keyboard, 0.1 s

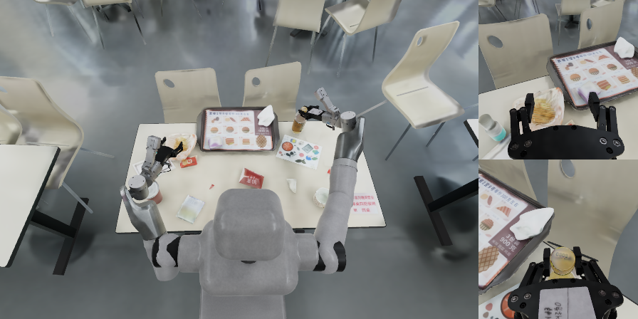R 322 1021 809, -55 50 67, 77 0 63, 29. L -278 955 580, 30 26 92, 95 -1 -31, 70. Camera 1198, 1 89 46, 100 -1 0

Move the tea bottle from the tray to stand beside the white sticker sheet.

R> d2 r4 s4 z34
